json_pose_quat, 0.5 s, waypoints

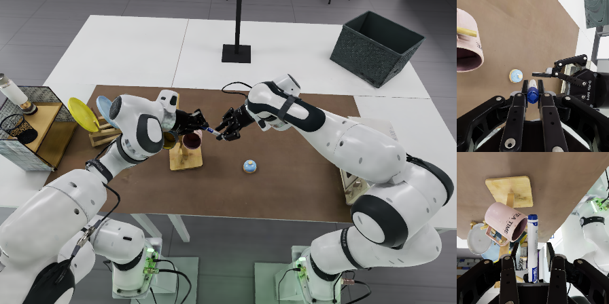R 401 48 279, -9 70 -71, -99 -12 0, 42. L 399 105 323, 41 -60 -68, 17 -68 71, 15. Camera -183 -1 1040, 55 1 -84, 4 -100 2
{"right": {"position": [0.401, 0.048, 0.279], "rotation": [0.253, -0.692, 0.612, 0.289], "gripper": 0.042}, "left": {"position": [0.399, 0.105, 0.323], "rotation": [0.364, 0.903, 0.160, 0.164], "gripper": 0.015}}

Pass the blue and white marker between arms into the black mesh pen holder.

{"right": {"position": [0.432, -0.073, 0.296], "rotation": [0.257, -0.857, 0.402, 0.194]}, "left": {"position": [0.361, 0.226, 0.349], "rotation": [0.283, 0.918, 0.206, 0.185], "gripper": 0.000}}
